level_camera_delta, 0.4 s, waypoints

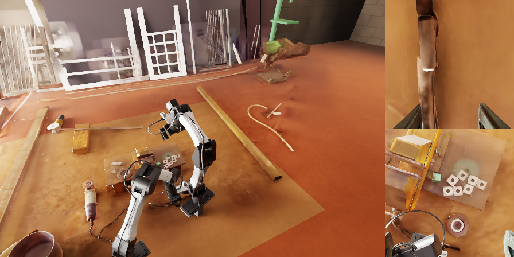R -129 707 941, -34 87 35, 72 0 69, 98. L -104 1110 770, 20 98 -3, 45 -11 -89, 47. Camera 1126, 0 58 82, 100 0 0

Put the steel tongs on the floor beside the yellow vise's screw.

R500500500 L499392517513500496522
